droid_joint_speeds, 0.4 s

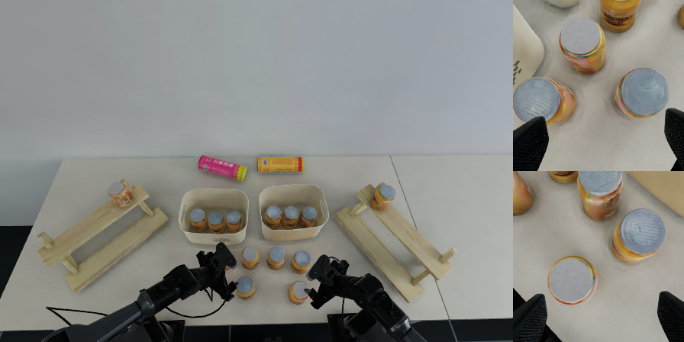R joints 33 41 -27 8 53 -17, 128 -189 165, 33 33 -88, 71 -70 1, 85. L joints -52 63 -36 -2 37 9, 158 94 171, 28 -39 -88, -81 -58 0, 84. Camera -84 21 1085, 57 -3 -82, -4 -100 1

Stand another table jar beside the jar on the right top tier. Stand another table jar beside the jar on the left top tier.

[0.34, 0.06, 0.13, -0.11, -0.21, 0.26, 0.19, -0.23, 0.21, 0.03, 0.10, -0.21, -0.17, 0.20]
